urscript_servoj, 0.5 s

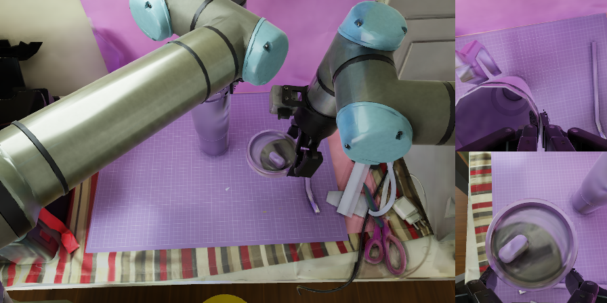R joints 86 -105 118 -102 -78 89, 380 -141 224, 1 21 -98, 100 -4 0, 80. L joints 47 -73 82 -100 -92 146, 539 -21 240, 0 -3 -100, -15 -99 3, 6. Camera 8 -32 843, 52 2 -85, 0 -100 -2
servoj([1.5088, -1.8267, 2.0532, -1.7868, -1.3667, 1.5585]) # right
rq_move(22) # right
servoj([0.8249, -1.2675, 1.4273, -1.7510, -1.6001, 2.5562]) # left
rq_move(237) # left

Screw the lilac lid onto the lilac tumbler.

rq_move(53) # right
servoj([0.8295, -1.2703, 1.4369, -1.7664, -1.6063, 2.5610]) # left
rq_move(154) # left
